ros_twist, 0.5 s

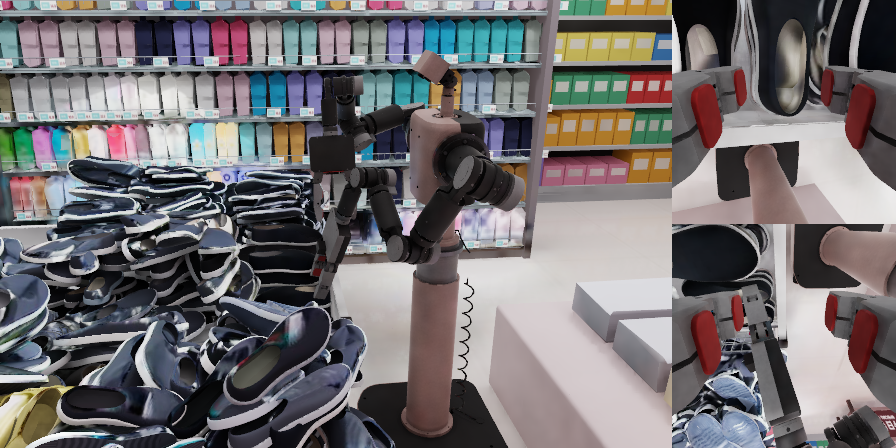R 339 -27 377, -4 26 -97, -100 3 5, 92. L 406 64 183, 26 -28 -92, 0 -96 29, 85. Camera 525 1774 1015, -10 -93 -34, -99 10 0

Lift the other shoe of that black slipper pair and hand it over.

right_twist: {linear: {x: 0.000, y: 0.000, z: 0.000}, angular: {x: 0.00, y: 0.00, z: 0.00}}
right_gripper: {position: 0.092}
left_twist: {linear: {x: 0.013, y: -0.018, z: -0.049}, angular: {x: -0.03, y: 0.00, z: 0.00}}
left_gripper: {position: 0.086}
